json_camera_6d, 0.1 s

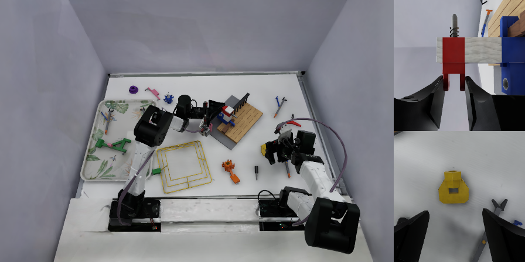R 345 92 985, -30 -22 93, 91 -37 21, 75. L 118 -109 1042, 100 5 -3, 0 50 86, 27. Camera 959, 0 -50 -87
{"right": {"position": [0.345, 0.092, 0.985], "rotation": [-0.294, -0.905, -0.308, 0.907, -0.366, 0.209], "gripper": 0.075}, "left": {"position": [0.118, -0.109, 1.042], "rotation": [-0.060, 0.863, -0.502, 0.002, 0.503, 0.864], "gripper": 0.027}}

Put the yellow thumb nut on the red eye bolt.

{"right": {"position": [0.343, 0.095, 0.985], "rotation": [-0.295, -0.907, -0.300, 0.905, -0.366, 0.218], "gripper": 0.075}, "left": {"position": [0.118, -0.109, 1.042], "rotation": [-0.060, 0.863, -0.502, 0.002, 0.503, 0.864], "gripper": 0.000}}
